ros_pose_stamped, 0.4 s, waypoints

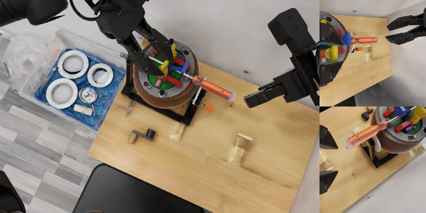R 467 -142 237, -7 24 -97, 82 -55 -19, 43. L 429 90 282, -12 -69 -71, -99 17 0, 31. Camera 211 -4 884, 21 9 -97, 42 -91 0
right_pose: {position: {x: 0.4673, y: -0.1416, z: 0.2372}, orientation: {x: -0.879, y: -0.461, z: -0.025, w: 0.123}}
right_gripper: {position: 0.0433}
left_pose: {position: {x: 0.4290, y: 0.0895, z: 0.2818}, orientation: {x: 0.597, y: -0.707, z: 0.243, w: 0.292}}
left_gripper: {position: 0.0314}

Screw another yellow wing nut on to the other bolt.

right_pose: {position: {x: 0.4671, y: -0.1414, z: 0.2371}, orientation: {x: -0.878, y: -0.461, z: -0.025, w: 0.124}}
right_gripper: {position: 0.0436}
left_pose: {position: {x: 0.4291, y: 0.0915, z: 0.2758}, orientation: {x: 0.596, y: -0.707, z: 0.244, w: 0.293}}
left_gripper: {position: 0.0000}
